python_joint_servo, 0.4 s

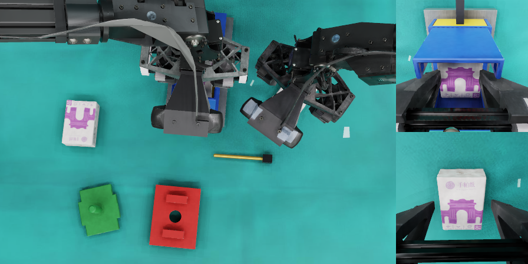R joints -11 7 35 0 46 -63, 58 -161 30, 1 0 -100, 60 80 0, 69. L joints 8 26 -7 0 71 104, 69 5 92, 0 0 -100, 9 100 0, 43. Camera -160 -6 800, 19 1 -98, 0 -100 -1
right.servo_j([-0.190, 0.127, 0.613, 0.000, 0.803, -1.104])
right.gripper.move(0.069)
left.servo_j([0.139, 0.458, -0.122, -0.002, 1.232, 1.808])
left.gripper.move(0.043)

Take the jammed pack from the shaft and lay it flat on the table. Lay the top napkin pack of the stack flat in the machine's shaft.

right.servo_j([-0.190, 0.128, 0.613, 0.000, 0.804, -1.104])
right.gripper.move(0.030)
left.gripper.move(0.060)
